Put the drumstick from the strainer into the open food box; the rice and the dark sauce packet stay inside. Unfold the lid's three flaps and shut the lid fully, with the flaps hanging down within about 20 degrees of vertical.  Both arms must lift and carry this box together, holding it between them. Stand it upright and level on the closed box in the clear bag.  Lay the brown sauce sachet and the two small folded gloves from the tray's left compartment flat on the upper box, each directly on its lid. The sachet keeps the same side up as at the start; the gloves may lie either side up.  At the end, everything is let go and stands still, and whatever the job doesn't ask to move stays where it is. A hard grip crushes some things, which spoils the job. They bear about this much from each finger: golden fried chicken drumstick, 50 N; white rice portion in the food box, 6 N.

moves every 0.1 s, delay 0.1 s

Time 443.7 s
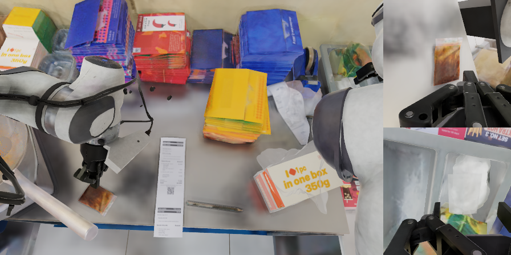C565 R639665366498599514401501484078e561561278 L432666279475583450464444425001e426524234

R495495510503498501500 L483520472
R496497506 L484519474
R498498502e491509503 L485518476
Re491510504 L487513482
R502501498 L487511484
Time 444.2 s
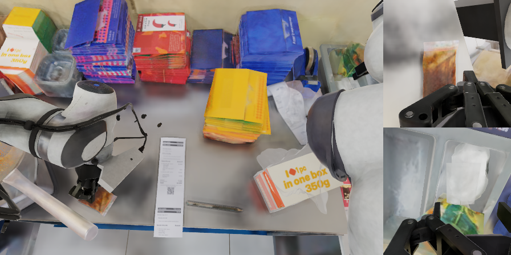C565 R638663369496598518402500482078e559562278 L428674271476583450464444425001e426524234

R502503499 L487510486
R501503499 L487510487
L487510488
Re495506502 L487509489499503501500
R501498500e494506502 L487509489499503501500
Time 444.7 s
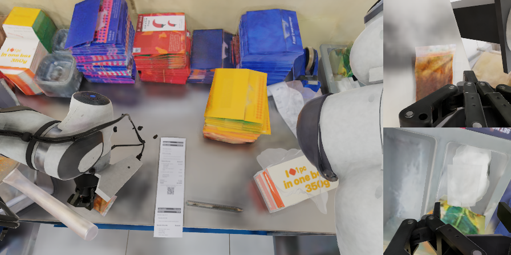C565 R638664369498599517402501482078e557565279 L427677267477584450463445425001e426524234

L487509490
L487509489
L488507491
L490505493
L491503495
